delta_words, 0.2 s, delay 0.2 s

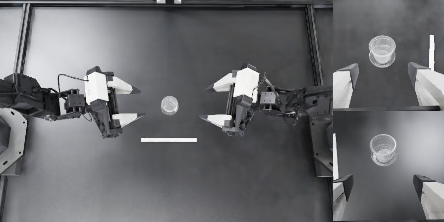R 104 723 229, -84 51 18, 21 -1 98, 65. L -71 722 228, 88 44 18, 20 0 -98, 54. Camera 812, 0 96 28, 100 0 0

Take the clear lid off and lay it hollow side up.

R open 1 L left 4 down 3 tipleft 1 open 1
